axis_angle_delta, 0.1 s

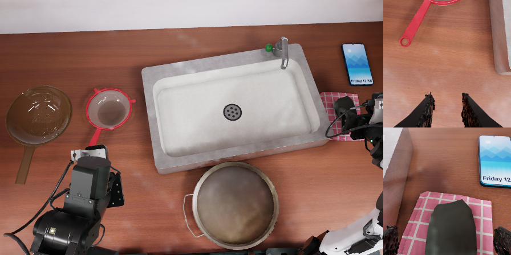R 395 -441 75, 87 12 -48, 11 -99 -5, 76. L 197 232 177, 56 6 -83, 10 -100 0, 21. Camera 19 34 909, 38 -1 -93, -4 -100 -1

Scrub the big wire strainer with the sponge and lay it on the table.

right position: 0.2 -0.5 5.0; rotation: -0.64 -0.76 0.11 3.8; gripper: 7.7
left position: 0.0 0.0 0.0; rotation: -0.34 -0.71 -0.62 0.1; gripper: 2.2
